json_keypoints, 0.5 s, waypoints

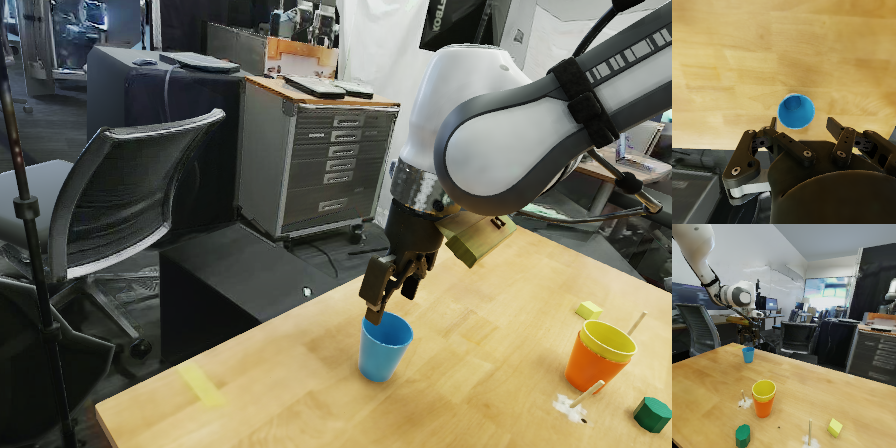R 672 165 119, 0 0 -100, -24 97 0, 87. Camera 377 541 460, 69 -58 -44, -56 -81 18
{"arm": {"points": [672.0, 165.1, 239.4, 685.2, 113.1, 119.4, 659.3, 217.4, 119.4]}}

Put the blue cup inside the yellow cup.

{"arm": {"points": [671.4, 160.8, 212.7, 684.1, 108.2, 92.7, 659.2, 213.3, 92.6]}}
